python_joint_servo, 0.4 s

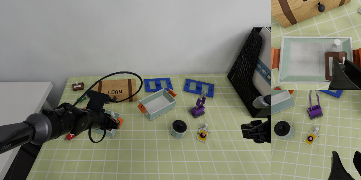R joints 6 51 -33 0 42 1, 225 -276 163, 56 6 -83, 9 -100 -1, 29. L joints -25 89 -40 6 15 -11, 314 166 72, 49 -17 -86, -34 -94 -1, 11. Camera 13 42 567, 67 2 -74, 0 -100 -3
right.servo_j([0.102, 0.889, -0.570, -0.001, 0.725, 0.016])
right.gripper.move(0.029)
left.servo_j([-0.439, 1.547, -0.691, 0.112, 0.259, -0.184])
left.gripper.move(0.011)

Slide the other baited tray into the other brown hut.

right.gripper.move(0.030)
left.servo_j([-0.442, 1.589, -0.661, 0.156, 0.185, -0.230])
left.gripper.move(0.000)
